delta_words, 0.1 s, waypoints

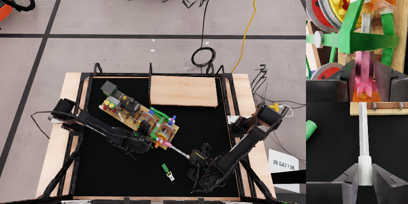R 181 980 130, -53 77 35, 54 -1 84, 15. L -34 982 262, 57 69 45, -38 71 -60, 20. Camera 1043, -1 91 41, 100 1 0

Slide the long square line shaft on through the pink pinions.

R left 7 down 1 away 4 tipaway 0 close 15 L right 0 tipaway 0 close 13
